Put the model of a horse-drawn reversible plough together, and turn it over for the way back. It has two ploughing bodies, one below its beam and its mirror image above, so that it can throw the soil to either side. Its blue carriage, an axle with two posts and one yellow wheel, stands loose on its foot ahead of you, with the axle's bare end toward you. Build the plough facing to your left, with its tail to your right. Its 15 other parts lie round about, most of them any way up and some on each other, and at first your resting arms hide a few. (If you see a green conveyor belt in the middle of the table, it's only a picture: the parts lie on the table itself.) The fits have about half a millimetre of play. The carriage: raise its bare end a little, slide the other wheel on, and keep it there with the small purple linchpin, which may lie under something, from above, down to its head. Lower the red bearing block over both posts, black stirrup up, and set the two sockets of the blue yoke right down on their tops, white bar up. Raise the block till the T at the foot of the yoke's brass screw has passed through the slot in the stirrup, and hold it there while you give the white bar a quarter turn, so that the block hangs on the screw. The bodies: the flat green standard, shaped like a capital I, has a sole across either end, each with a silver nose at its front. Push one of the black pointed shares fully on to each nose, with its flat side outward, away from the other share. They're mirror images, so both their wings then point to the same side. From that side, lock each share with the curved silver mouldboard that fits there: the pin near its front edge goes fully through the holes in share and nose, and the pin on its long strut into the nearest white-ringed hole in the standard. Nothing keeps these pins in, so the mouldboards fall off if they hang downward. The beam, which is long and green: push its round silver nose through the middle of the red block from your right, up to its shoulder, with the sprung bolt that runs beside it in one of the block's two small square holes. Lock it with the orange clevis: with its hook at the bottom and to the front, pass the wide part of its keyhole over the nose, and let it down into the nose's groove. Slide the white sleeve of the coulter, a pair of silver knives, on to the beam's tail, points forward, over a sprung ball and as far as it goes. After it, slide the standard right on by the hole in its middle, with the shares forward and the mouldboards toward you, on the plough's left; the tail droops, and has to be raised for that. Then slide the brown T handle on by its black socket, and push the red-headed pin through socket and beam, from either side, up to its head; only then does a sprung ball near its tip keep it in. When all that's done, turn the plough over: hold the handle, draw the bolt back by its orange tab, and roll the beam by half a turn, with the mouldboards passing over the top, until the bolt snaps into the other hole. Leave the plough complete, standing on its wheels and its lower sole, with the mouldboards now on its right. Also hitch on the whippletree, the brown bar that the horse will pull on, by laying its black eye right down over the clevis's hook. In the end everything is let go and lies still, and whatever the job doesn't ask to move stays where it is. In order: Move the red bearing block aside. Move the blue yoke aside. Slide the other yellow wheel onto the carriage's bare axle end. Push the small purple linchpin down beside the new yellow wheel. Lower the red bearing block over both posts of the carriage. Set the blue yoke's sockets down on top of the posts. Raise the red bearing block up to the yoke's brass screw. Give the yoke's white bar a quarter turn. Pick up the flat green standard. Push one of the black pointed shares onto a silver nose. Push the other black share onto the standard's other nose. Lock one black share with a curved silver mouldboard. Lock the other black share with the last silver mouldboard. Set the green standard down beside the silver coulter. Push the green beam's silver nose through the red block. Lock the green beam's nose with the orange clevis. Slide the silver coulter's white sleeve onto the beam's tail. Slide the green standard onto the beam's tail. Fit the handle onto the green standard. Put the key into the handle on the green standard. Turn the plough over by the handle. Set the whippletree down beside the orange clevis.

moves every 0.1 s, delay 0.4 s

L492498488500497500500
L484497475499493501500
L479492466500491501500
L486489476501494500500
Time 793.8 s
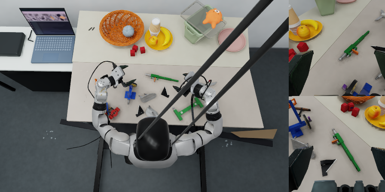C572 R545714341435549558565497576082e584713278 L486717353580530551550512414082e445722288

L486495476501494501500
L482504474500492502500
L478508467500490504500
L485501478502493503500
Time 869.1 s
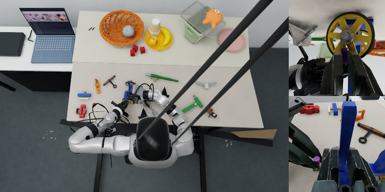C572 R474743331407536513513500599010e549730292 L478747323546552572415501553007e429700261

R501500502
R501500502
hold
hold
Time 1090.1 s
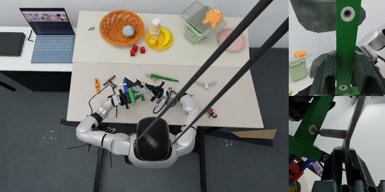C572 R501713333416450521554430547004e557712302 L496704318591464519529525408020e433709275

R500500499
R502499500
R502499499499499503496
R502500499498500506496
R502501499498500506496
R500501499499500503496
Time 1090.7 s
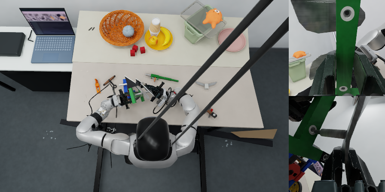C572 R501713333416450521553430548004e557712302 L496704318592464518528525407020e433709275

R499501499
R498501499
R497502498
R497502498e501507497
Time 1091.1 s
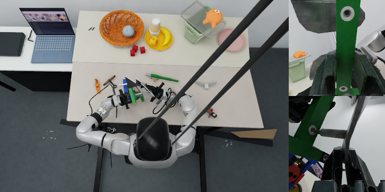C572 R501713333418447521556432548004e556713302 L496704318592464518528525407020e433709275

R497502499e501507497
R498501499
R498501499
R498501498
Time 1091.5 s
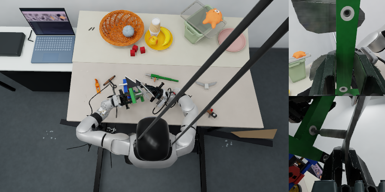C572 R501713333418447521556433548004e556713302 L496704318592464518528525407020e433709275

R499501498
R499501498
R499501499
R499502499
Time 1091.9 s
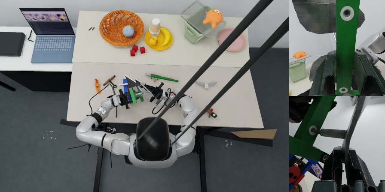C572 R500713333418447521556433548004e556715301 L496704318591464518528525408020e433709275

R499502499
hold
hold
hold
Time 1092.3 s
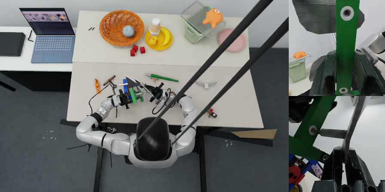C572 R500713333418447521556433548004e556715301 L496704318592464518528526407020e433709275

R502502499
R504503499
R503502498
R502502497
R501500498
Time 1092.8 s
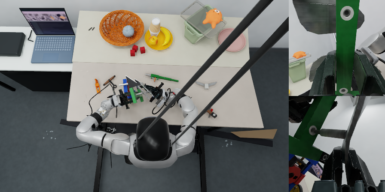C572 R500713333418447521556433548004e556715301 L496704318592464518528525407020e433709275

R501499500
R501499501
R501499502
R501500503
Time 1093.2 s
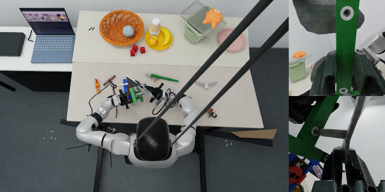C572 R500714332418447520555432548004e556715301 L496704318592464518528525407020e433709275

R501501503
R502502502
R502502501
R503501499
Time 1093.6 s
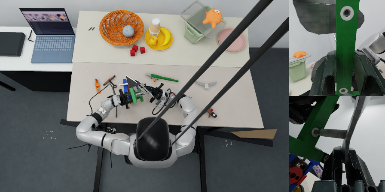C572 R500714332418447520555432549004e556715301 L496704318591464518529525408020e433709275

R503501498
R502500499
hold
R500500501
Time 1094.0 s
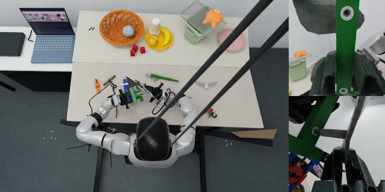C572 R500714332418447520555432549004e555715301 L496704318591464519529525407020e433709275

R500500501
hold
hold
hold
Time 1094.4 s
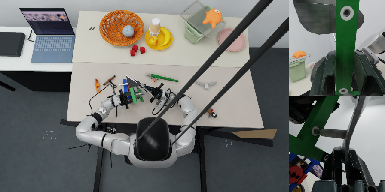C572 R500714332418447520555432548004e556715301 L496704318592464518528525407020e433709275

hold
R503499501
R505498502500502499496
R507496503
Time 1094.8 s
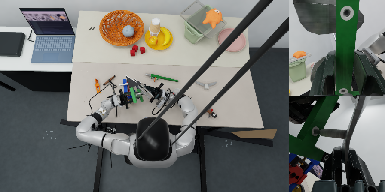C572 R500714332418447520556433549004e556715301 L496704318591464518528525407020e433709275

R508495504501503498496
R509493506501503499497
R511492507501504499496
R509494503501503500496
R508496500501503501496
R506497499
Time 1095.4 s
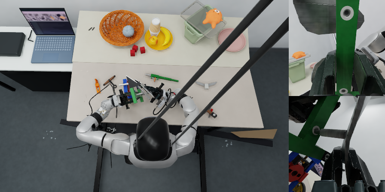C572 R501714332416450520553431549004e558714301 L496704317592464517528526407020e433709275

R505498501
R505498503
R505497504500503501496
R505497504
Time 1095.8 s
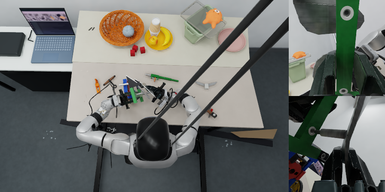C572 R502713332415451521553429547004e560713301 L496704318592464518528525407020e433709275

R505497504500503502496
R504498503
R503498502
hold
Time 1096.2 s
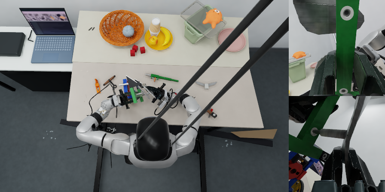C572 R502713331415451521552429547004e561712300 L496704318592464518528525407020e433709275

hold
hold
hold
R499501500499498504496
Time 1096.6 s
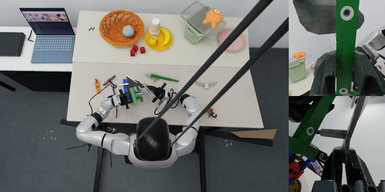C572 R503713332416450522554430546004e561712300 L496704318592464518528525407020e433709275

R497503499498497508496
R496505499498496510496
R497505499498496510496
R498503500499497506496
R499503500
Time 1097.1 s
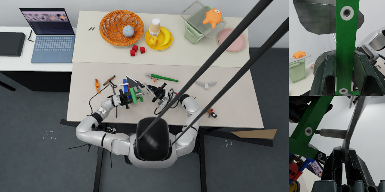C572 R503713332418447522556432547004e560713300 L496704318592464518528525407020e433709275

R500502500
R499501499
R498501498
R498501498
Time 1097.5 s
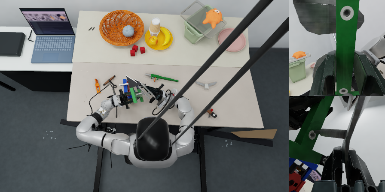C572 R502713332424439521562440551004e552718300 L496704318592464518528525407020e433709275

R498501498
hold
hold
hold
